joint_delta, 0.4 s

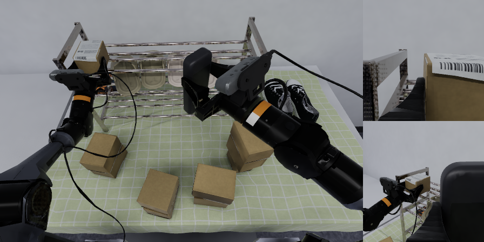R joints 44 70 -73 -4 6 4, 298 -19 484, 73 68 1, 68 -73 -1, 62. L joints 1 96 -61 3 -47 -4, 512 315 357, 97 1 25, 0 -100 1, 79. Camera -5 7 749, 58 3 -82, 0 -100 -3

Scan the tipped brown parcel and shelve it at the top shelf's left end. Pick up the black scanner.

R500500500500500500459 L505373591509578493501
